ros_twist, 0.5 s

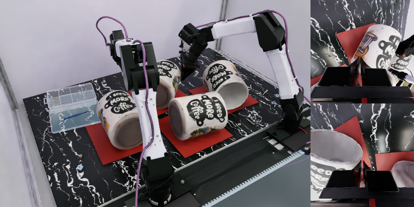R 444 -101 85, 41 19 -89, -26 -91 -31, 0. L 488 103 121, 39 -55 -74, -27 -84 48, 0. Camera -424 576 752, 69 -41 -60, -52 -85 0

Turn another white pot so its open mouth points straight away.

right_twist: {linear: {x: 0.069, y: 0.019, z: -0.005}, angular: {x: 0.01, y: 0.05, z: 0.03}}
right_gripper: {position: 0.000}
left_twist: {linear: {x: -0.045, y: 0.003, z: 0.011}, angular: {x: 0.08, y: -0.08, z: 0.04}}
left_gripper: {position: 0.000}
